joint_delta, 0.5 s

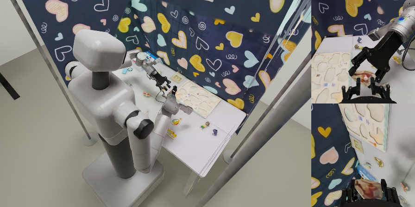R joints -7 7 -14 -121 122 -6 -57, 430 -44 131, 67 53 -53, -67 12 -73, 57. L joints -35 34 42 -84 -29 12 -63, 424 -10 149, 1 -94 -34, -100 -1 0, 23. Camera -247 -557 1118, 43 42 -80, 70 -72 0

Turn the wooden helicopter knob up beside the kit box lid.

R500500500500500500500460 L489495533500489498530499
